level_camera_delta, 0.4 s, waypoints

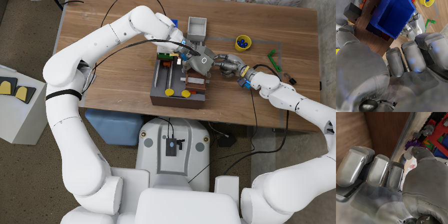R 202 910 425, -97 25 -2, -17 -72 -67, 13, tips -57 -149 233, -55 -171 234, -29 -143 139, -8 -144 134, 11 -149 126. L 118 809 344, 3 93 37, 99 3 -15, 79, tips -76 123 221, -78 220 221, -33 153 124, -12 156 120, 8 161 112. Camera 1037, 0 98 20, 100 0 0

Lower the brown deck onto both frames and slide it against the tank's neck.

R500500501500500500487i500500500l500500500 L499502496498500500457t500500500i500500500r500500500
